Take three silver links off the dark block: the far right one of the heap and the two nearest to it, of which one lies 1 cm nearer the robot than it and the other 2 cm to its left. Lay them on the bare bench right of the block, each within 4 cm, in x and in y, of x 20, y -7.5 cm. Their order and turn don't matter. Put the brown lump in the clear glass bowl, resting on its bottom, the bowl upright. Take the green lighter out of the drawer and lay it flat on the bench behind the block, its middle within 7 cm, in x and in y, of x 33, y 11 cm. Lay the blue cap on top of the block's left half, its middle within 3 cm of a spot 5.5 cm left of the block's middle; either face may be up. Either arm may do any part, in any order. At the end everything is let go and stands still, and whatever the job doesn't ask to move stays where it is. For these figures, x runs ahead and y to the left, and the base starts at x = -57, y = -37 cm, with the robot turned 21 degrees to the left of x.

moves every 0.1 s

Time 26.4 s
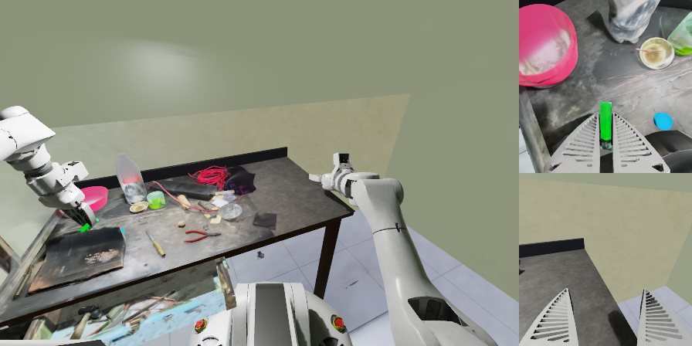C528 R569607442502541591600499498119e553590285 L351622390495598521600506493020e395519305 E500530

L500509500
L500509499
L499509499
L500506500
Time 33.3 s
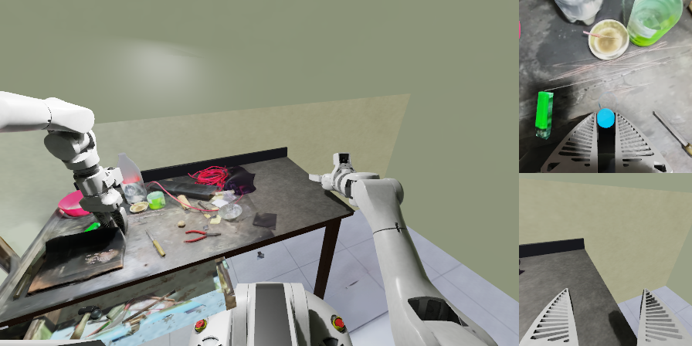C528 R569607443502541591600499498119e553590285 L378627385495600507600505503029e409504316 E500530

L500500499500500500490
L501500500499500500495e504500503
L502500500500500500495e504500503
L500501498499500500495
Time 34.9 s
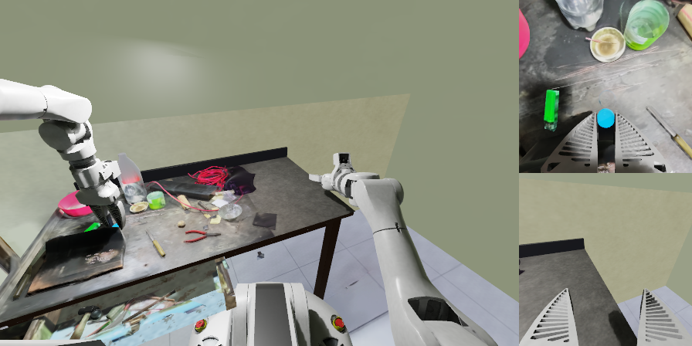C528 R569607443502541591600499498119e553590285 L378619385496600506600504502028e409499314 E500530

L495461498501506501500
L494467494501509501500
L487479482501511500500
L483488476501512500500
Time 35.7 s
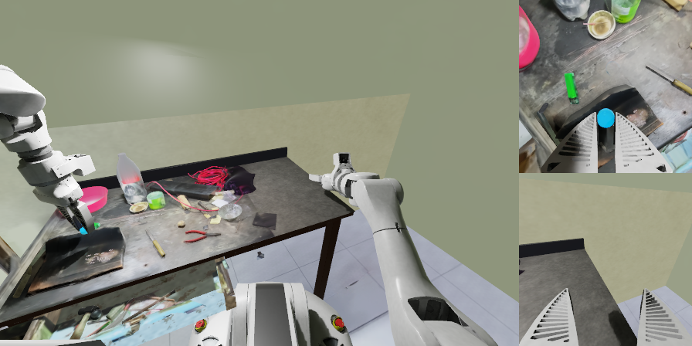C528 R569607443502541591600499498119e553590285 L369608369497600506597505475028e397486297 E500530

L487496478502511499500
L486497477502513499500
L489497482502511499500
L492504488502510499500e480515470
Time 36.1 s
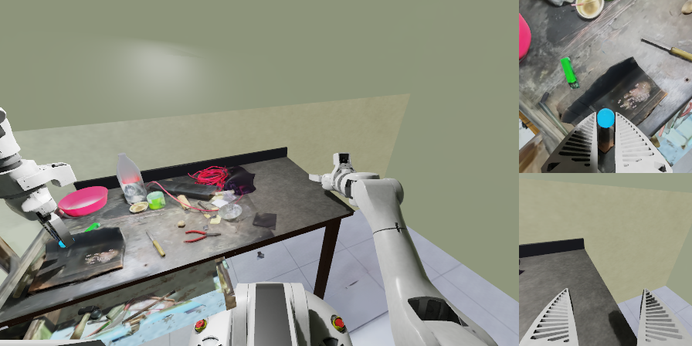C528 R569607443502541591600499498119e553590285 L362609358498600507591505459028e389486284 E500530

L491511489502510500500e480521472
L496517486501507499500
L499514495501505499500
L500511502501504499500
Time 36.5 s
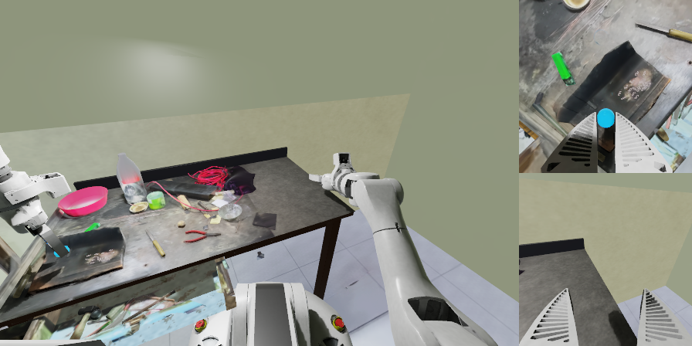C528 R569607443502541591600499498119e553590285 L360615354500600508587504451028e384492277 E500530

L498513500
L497512499e495513497
L497510499500502501500e495513496
L498514493
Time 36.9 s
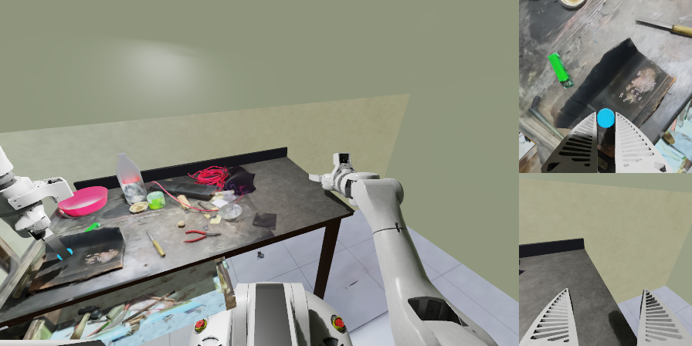C528 R569607443502541591600499498119e553590285 L360618355500600509586505449028e383495277 E500530

L498511496
L498508499500502501500
L498507499
L498506500
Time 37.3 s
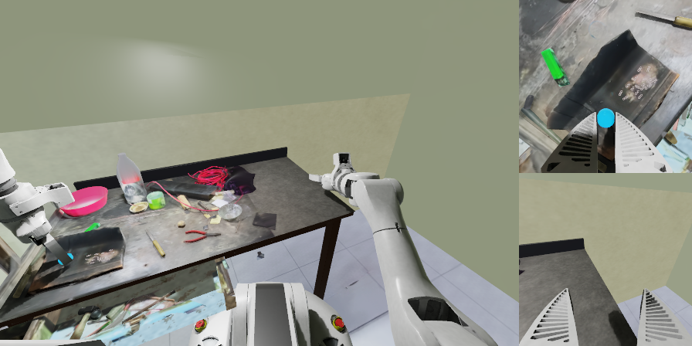C528 R569607443502541591600499498119e553590285 L360622353500600508585505448028e383497277 E500530

L498503500
hold
hold
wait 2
L499499501500501500515
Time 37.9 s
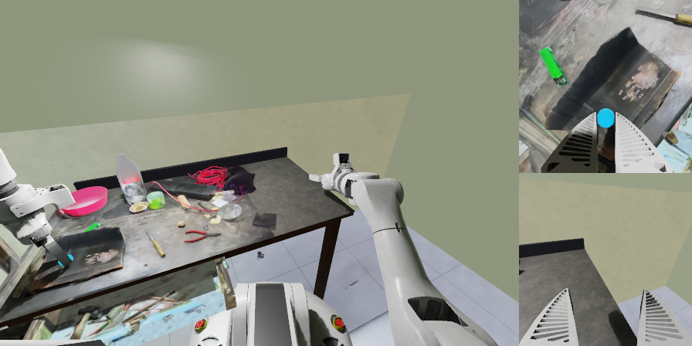C528 R569607443502541591600499498119e553590285 L360622353500600508585505448030e383497277 E500530

L499498501500501500515
L501491500500502500510
L504484501500503500500
L514485506500510501500
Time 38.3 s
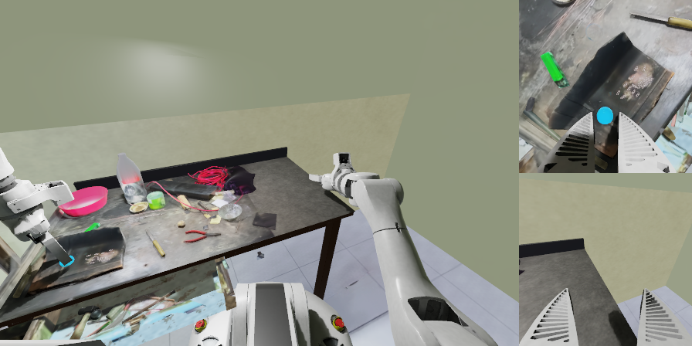C528 R569607443502541591600499498119e553590285 L361619353500600508582505444041e383496276 E500530

L520491508499516502500
L524495509499519501500
L523498507499519501500e501500502
L522500505499519501500e501501503
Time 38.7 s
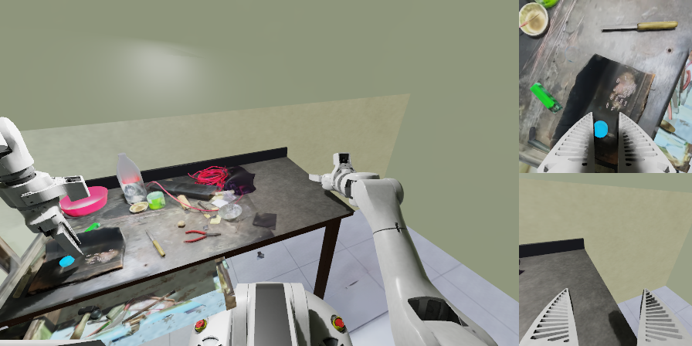C528 R569607443502541591600499498119e553590285 L368616357499600507568506427041e383494277 E500530

L523503503498518501500
L522501504498519502500
L522500505498519502500
L522501505498519501500
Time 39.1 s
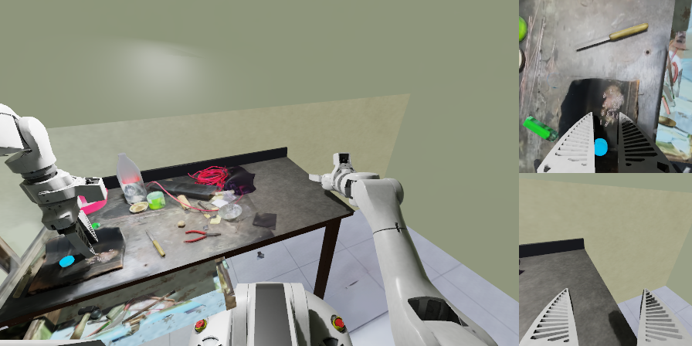C528 R569607443502541591600499498119e553590285 L377617359499600506547505412041e385492280 E500530

L522501505498519501500
L521502504498518502500
L519502503498515502500e503499508
L515502502499512501500e502501506
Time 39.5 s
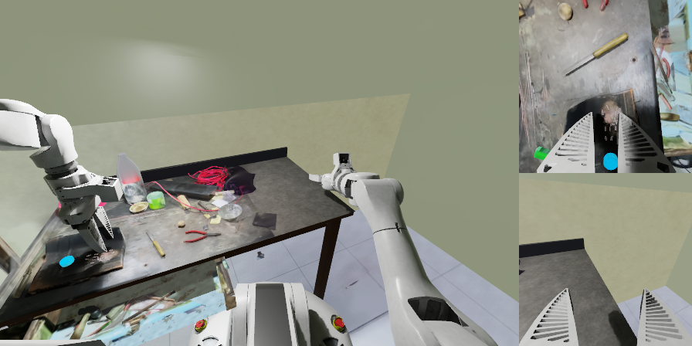C528 R569607443502541591600499498119e553590285 L386617362498600504522505403041e388490285 E500530

L510508498499508500500
L505509499499506500500
L504508500499504501500
L502507501499503501500
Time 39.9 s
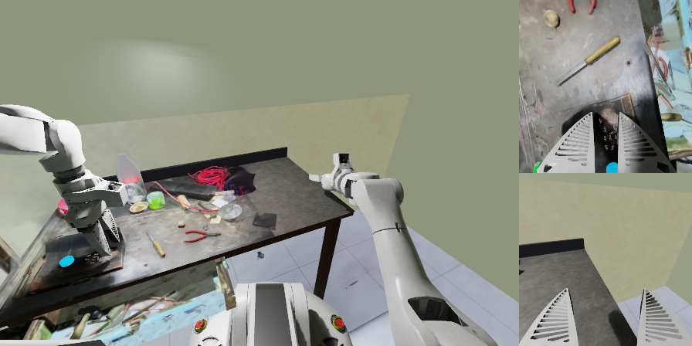C528 R569607443502541591600499498119e553590285 L389620362498600503515504401041e388490286 E500530

L502507500500503501500
L502508500500503500500
L503507500499503500500
L501504500
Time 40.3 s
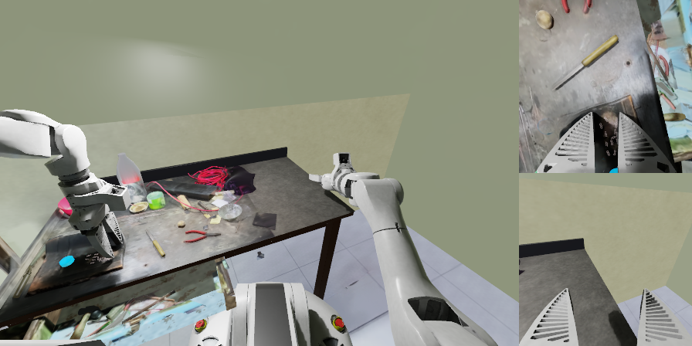C528 R569607443502541591600499498119e553590285 L390622363498600503511503401041e389491288 E500530

hold
hold
hold
L501502500500500500471
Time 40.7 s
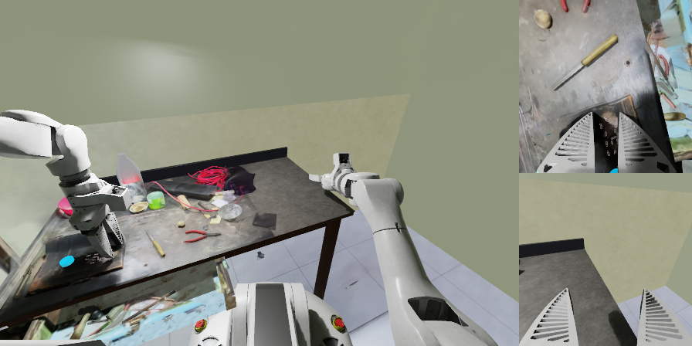C528 R569607443502541591600499498119e553590285 L390622363498600503510503401033e389491289 E500530

L500504500500500500471
L500504499500500500487
L500504499
L500503500
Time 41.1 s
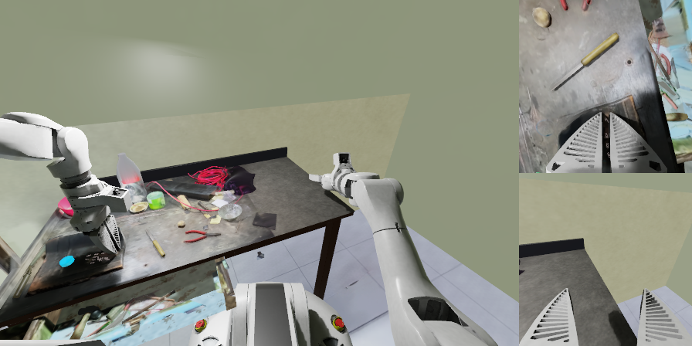C528 R569607443502541591600499498119e553590285 L390624363497600503510503401010e389491289 E500530

L501503499
L501503500
L501503500
L501502499e497504498
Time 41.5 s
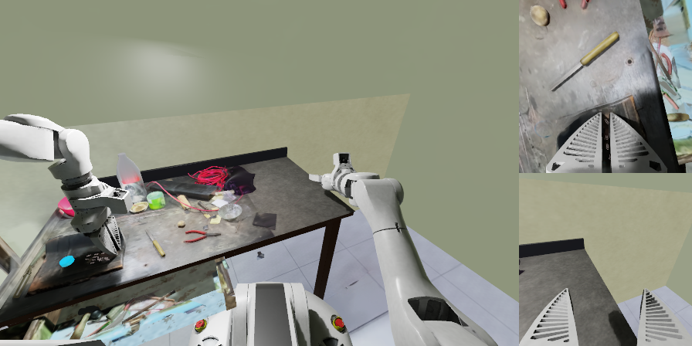C528 R569607443502541591600499498119e553590285 L390624363497600503510503401011e389492289 E500530

Le497504497
L499502497
L498501498
L498501498
L498501498
L498501498
L498501498
L498501499
L498501499
L499501498
L499501498
L498501499
L498501499
L499501498
L500496499500500500510
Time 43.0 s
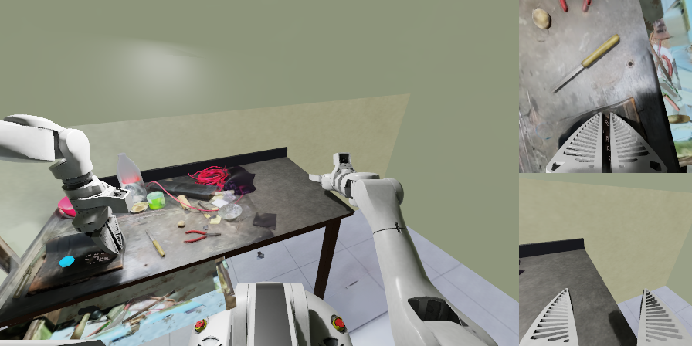C528 R569607443502541591600499498119e553590285 L390624363498600503510504401013e389493289 E500530

L500491501500500500510
L500492502500500500507
L500495503
L500497503
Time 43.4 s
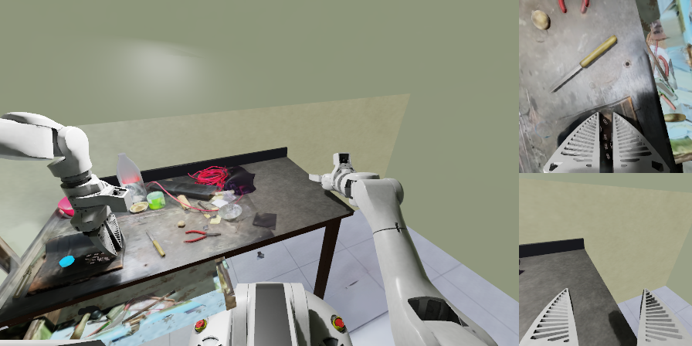C528 R569607443502541591600499498119e553590285 L390623362498600503510503401020e389492288 E500530

L500498503
L500498502
hold
hold
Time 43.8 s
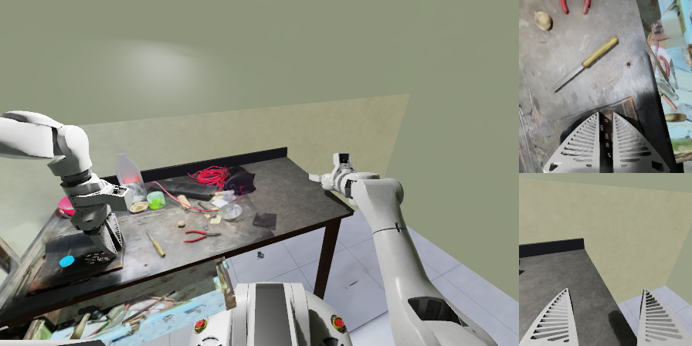C528 R569607443502541591600499498119e553590285 L390622363498600503510503401020e389492288 E500530

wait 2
L499502499500500500492
L497505499500500500492
L497504499
L499504499
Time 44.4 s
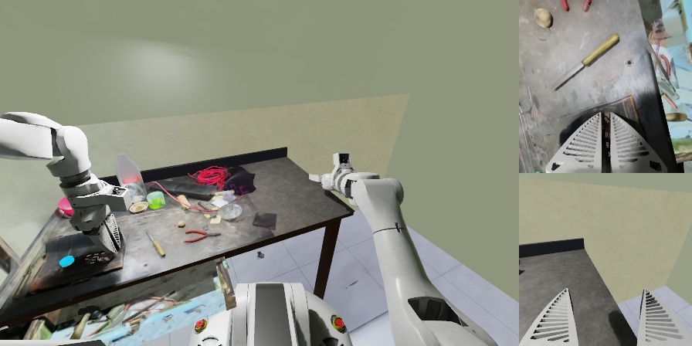C528 R569607443502541591600499498119e553590285 L390623363498600503511503401012e389492288 E500530

L500505499
L500505499
L500505499
L501504500
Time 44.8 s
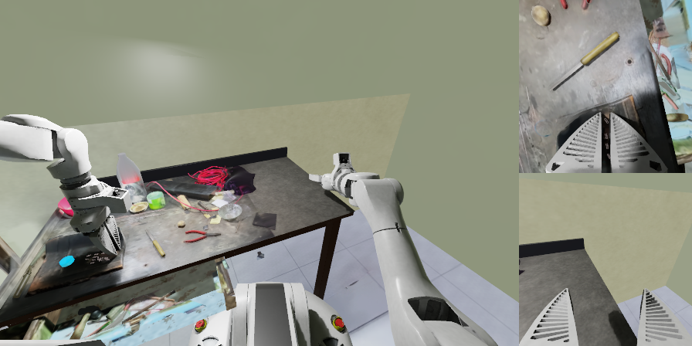C528 R569607443502541591600499498119e553590285 L389624363498600503511503401012e389493289 E500530

L501502500
hold
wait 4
L501501500500500500495
L501501500500500500495
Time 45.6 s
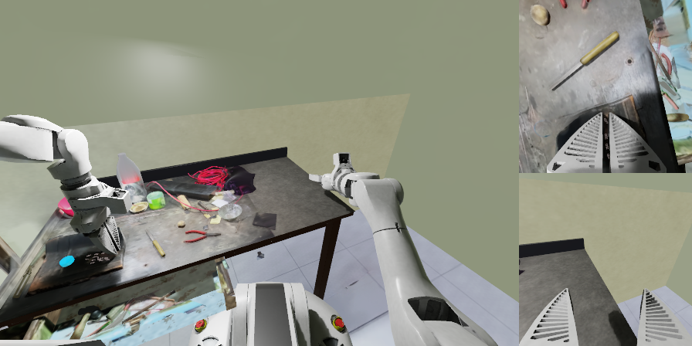C528 R569607443502541591600499498119e553590285 L389624363498600503511503401008e389493289 E500530

L501501500500500500495
L501500500500500500495
L500500500
hold
L502492502500500500504
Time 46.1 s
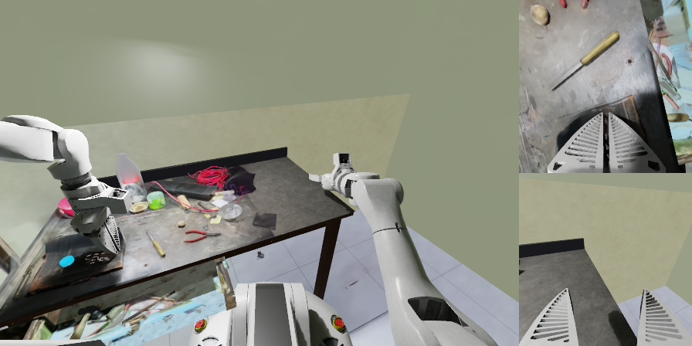C528 R569607443502541591600499498119e553590285 L389624363498600503511503401005e389492289 E500530

L503483504
L511485516
L518492527
L513501519
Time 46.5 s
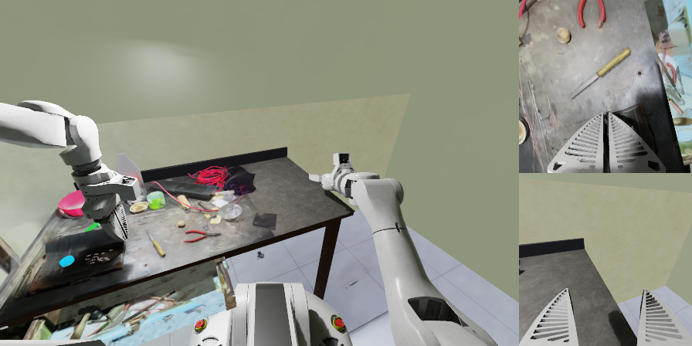C528 R569607443502541591600499498119e553590285 L395619370498600504510504401005e393490294 E500530

L507505516
L506504520
L506503520
L504504510
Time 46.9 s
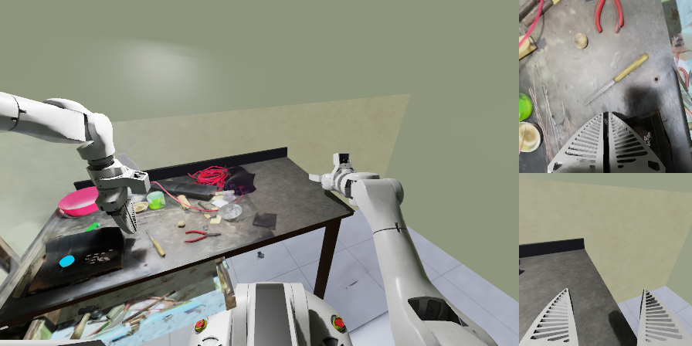C528 R569607443502541591600499498119e553590285 L396620379497600504510504401005e398491302 E500530

L502509503
L502512501
L502512501e507503509
L502510501e507502508
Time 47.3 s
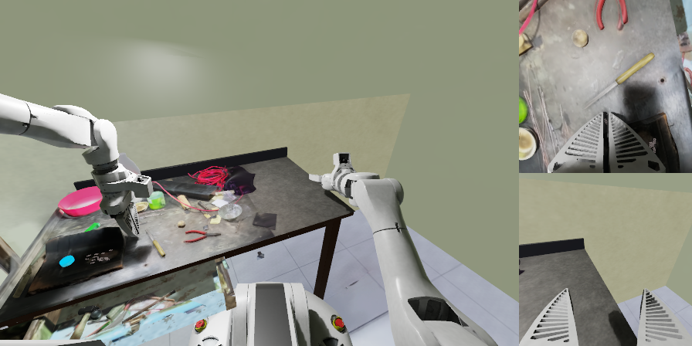C528 R569607443502541591600499498119e553590285 L397624379497600503510504401005e400493305 E500530

L501506502
L502506502
L502507501
L502508501
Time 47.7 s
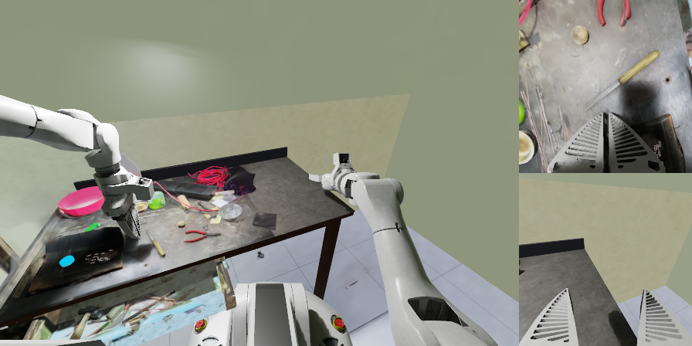C528 R569607443502541591600499498119e553590285 L396626380497600503510504401005e402494306 E500530

L502506500
L502502500
L502500500
L503500500
L503500500
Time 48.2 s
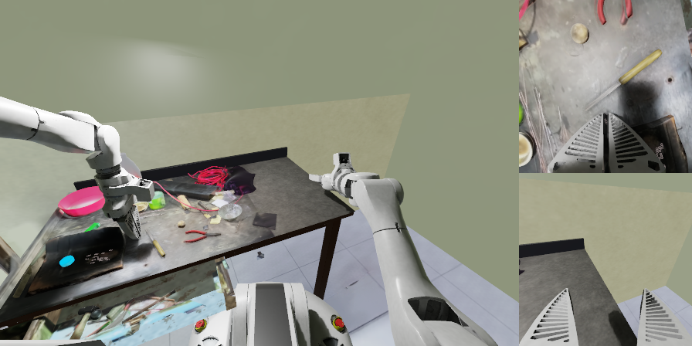C528 R569607443502541591600499498119e553590285 L396627380497600503510504401005e402495307 E500530

L502500500
hold
hold
hold
L500499500499500500517
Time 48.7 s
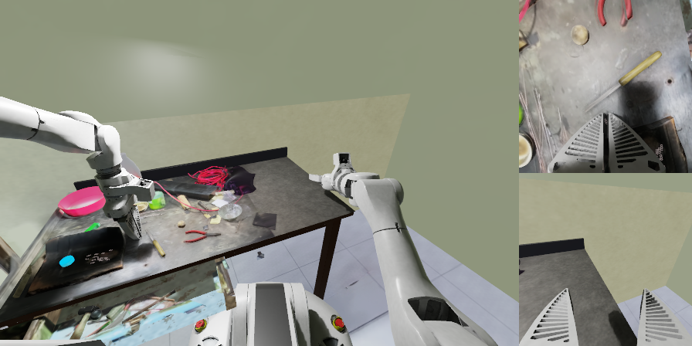C528 R569607443502541591600499498119e553590285 L397627380497600503511503401007e402494307 E500530

L500499500499500500517
L500489499500499500512
L500480498
L499480490500495500500
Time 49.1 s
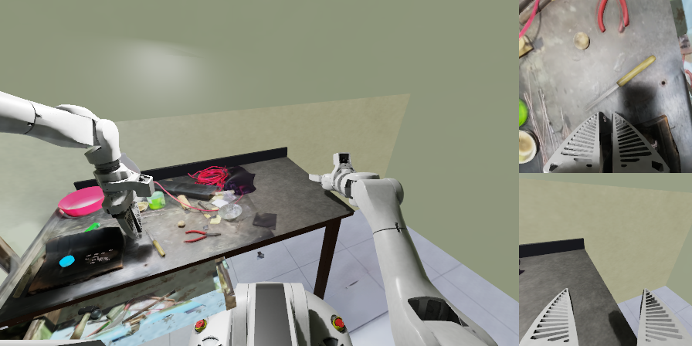C528 R569607443502541591600499498119e553590285 L398624380498600503511503401020e402493306 E500530

L498485482500491500500
L490491478501489500500
L484494482501490500500
L483496485501491500500
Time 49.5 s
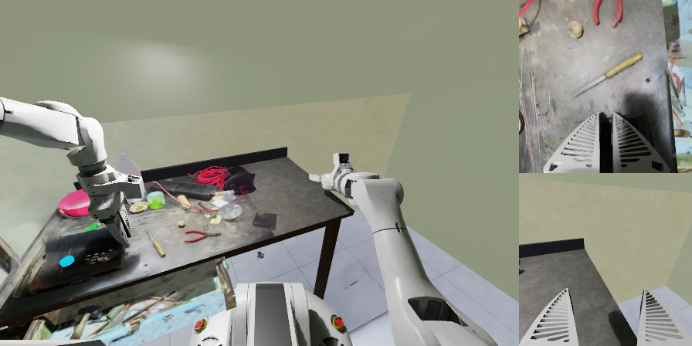C528 R569607443502541591600499498119e553590285 L394621370498600502525503403020e396490297 E500530

L487497490501494500500
L487499493501496500500
L486501495500497501500
L487502495500497501500
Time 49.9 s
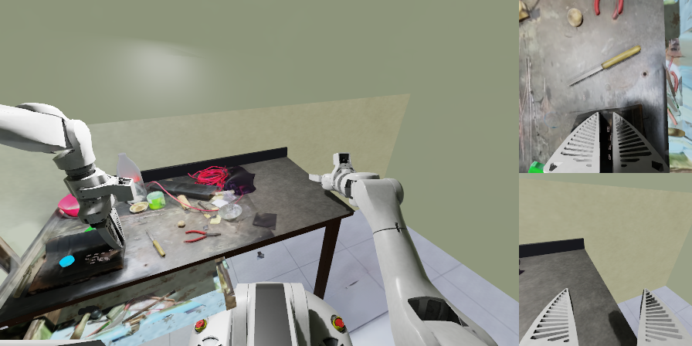C528 R569607443502541591600499498119e553590285 L391621367499600502530503405020e393490293 E500530

L488501496
L489500497500498502500
L490500497
L490501497500498501500e495504494
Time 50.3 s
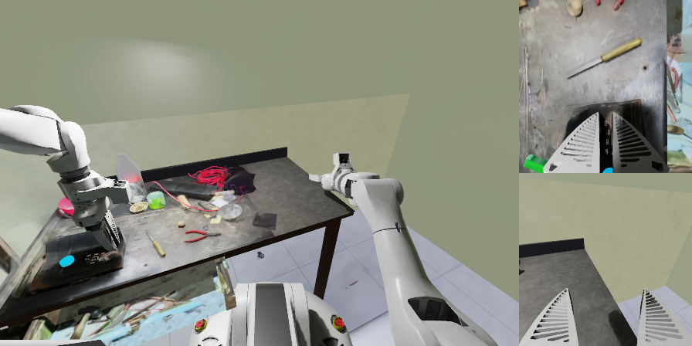C528 R569607443502541591600499498119e553590285 L388622366498600503532503405020e391491292 E500530

L491501497e494505493
L493502496
L495501497
L496500498
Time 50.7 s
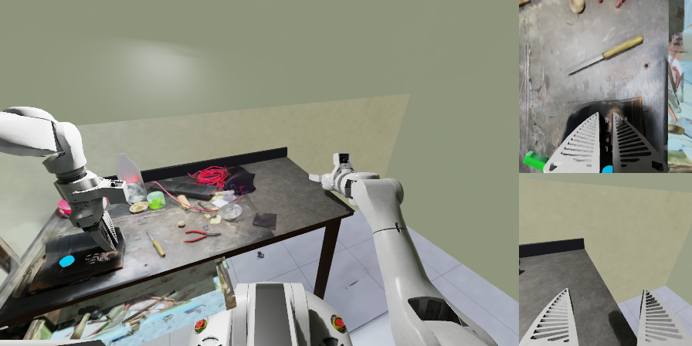C528 R569607443502541591600499498119e553590285 L387622365499600503533503406020e390492291 E500530

L496500499
L496500499
L497500499
L498500499
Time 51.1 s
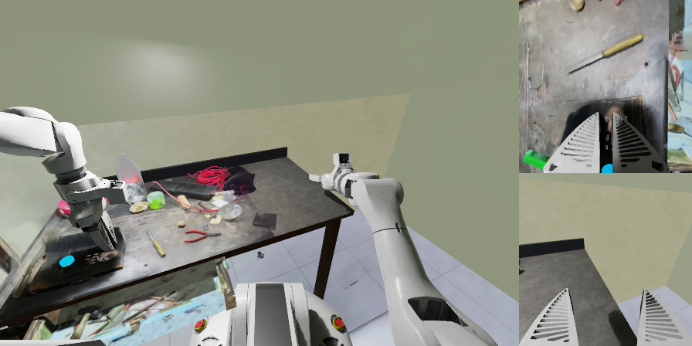C528 R569607443502541591600499498119e553590285 L386622365498600503533503406020e390492291 E500530

hold
hold
hold
hold
L500503500500499500490
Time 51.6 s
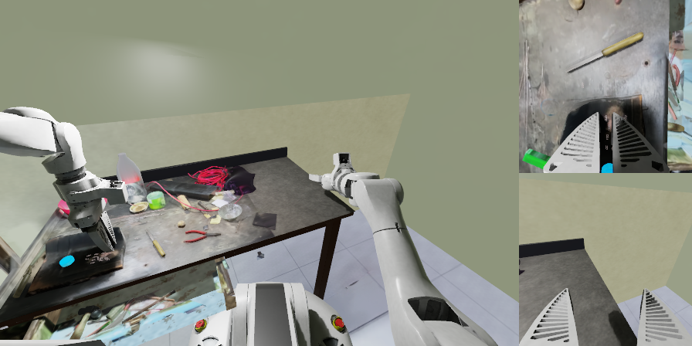C528 R569607443502541591600499498119e553590285 L385622365498600502534503406018e390492291 E500530

L499506499500499500490
L500506500501500500495
L501504501
L501504500
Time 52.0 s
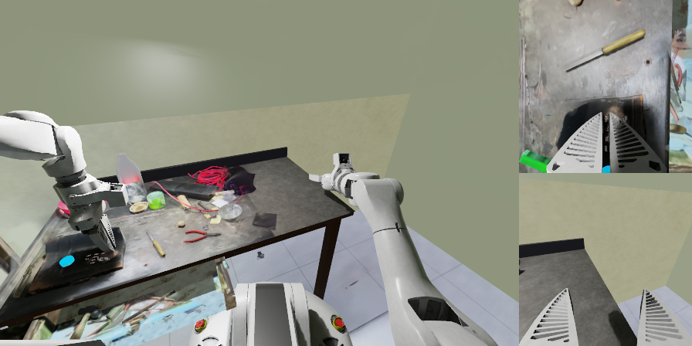C528 R569607443502541591600499498119e553590285 L385624364498600503534504406009e390493291 E500530

L501503501
L501502500
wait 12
L501501501
L501502501
L501501501
L501501501
L501501501
L501501501
L501501501
L501501501
L501501501
L501501501
L501501501
L501501501
L501501501
L501501501
L501501501
L501501501500500500495
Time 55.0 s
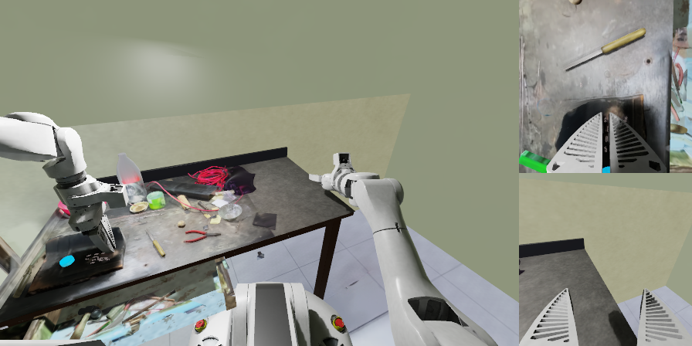C528 R569607443502541591600499498119e553590285 L385624364497600503534503406007e390493291 E500530

L501501501500500500495
L501501502
L501500502
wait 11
L502492502
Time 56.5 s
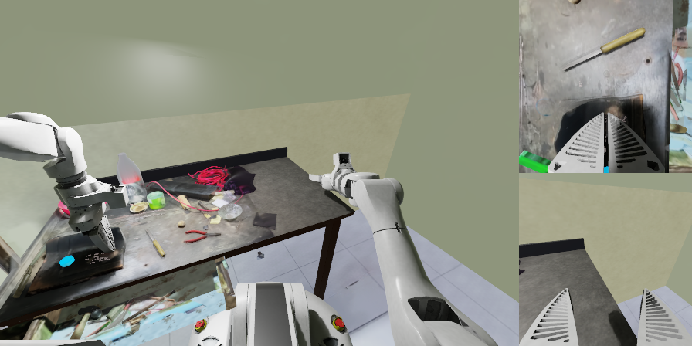C528 R569607443502541591600499498119e553590285 L385624364497600502534503406002e390493291 E500530

L503484503
L513485512
L521491519500500499500
L526498521
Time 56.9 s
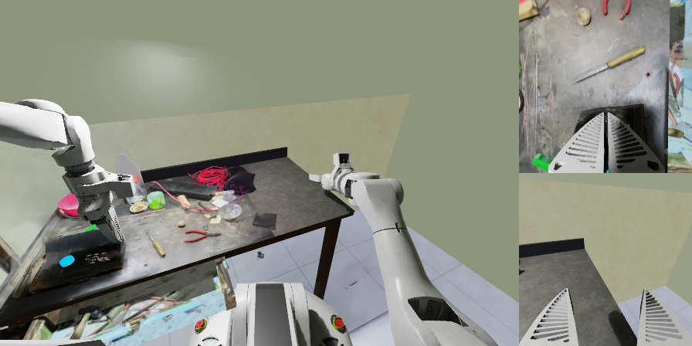C528 R569607443502541591600499498119e553590285 L391619369498600503534504406002e393490294 E500530

L522502518
L520503515498500500500
L514503510
L508509505
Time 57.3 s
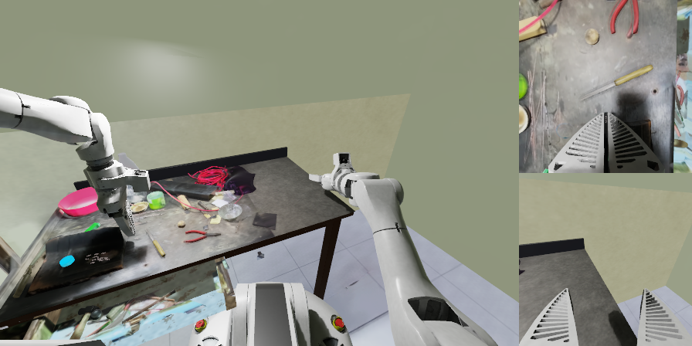C528 R569607443502541591600499498119e553590285 L397620375497600502534502406002e398490301 E500530

L504513502
L503513501
L504510501
L505508502
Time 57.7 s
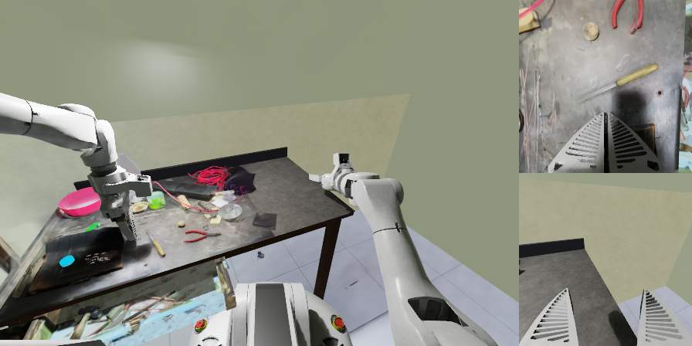C528 R569607443502541591600499498119e553590285 L397624375497600501534502406002e399492303 E500530

L505507502
L505507502
L505508502
L504506502
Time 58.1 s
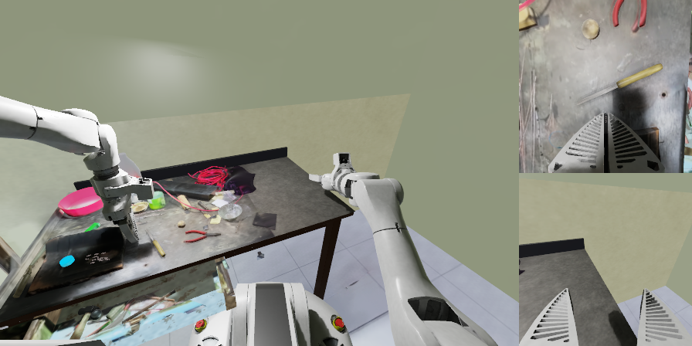C528 R569607443502541591600499498119e553590285 L397627375497600501534502406002e400494305 E500530

L504503502
L504501502
L505500502
L505500502
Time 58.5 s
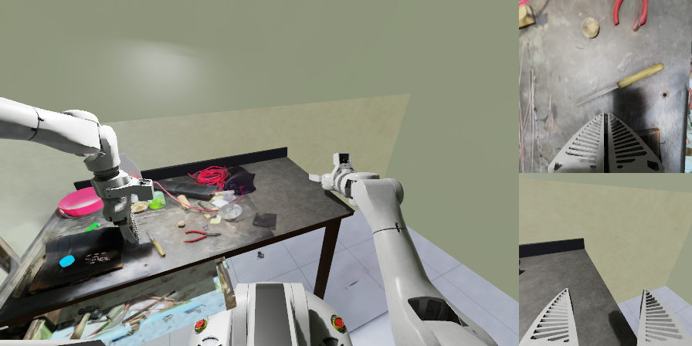C528 R569607443502541591600499498119e553590285 L397627376497600501534502406002e400494305 E500530

L504500501
L502500501
hold
hold
hold
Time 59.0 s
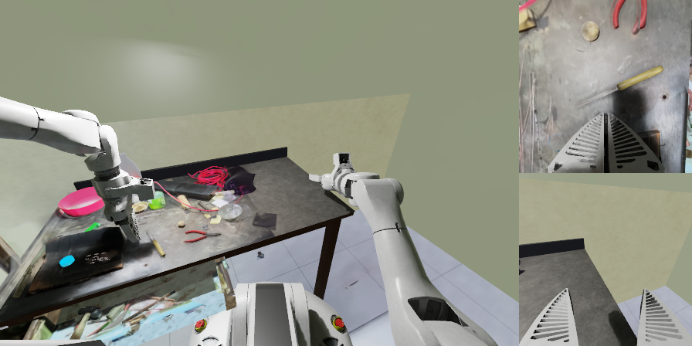C528 R569607443502541591600499498119e553590285 L398627376498600501534502406002e400494305 E500530

L501499500499500500520
L501498500499500500520
L500489499500500500512
L500480499
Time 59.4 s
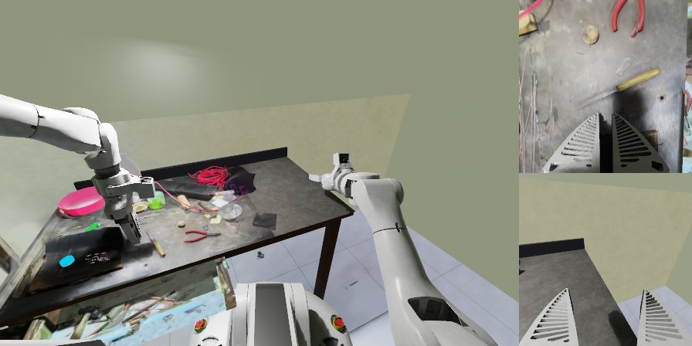C528 R569607443502541591600499498119e553590285 L399625376499600501534501406020e400493304 E500530

L494480493
L487485486501501501500
L479491481
L476494483501501501500
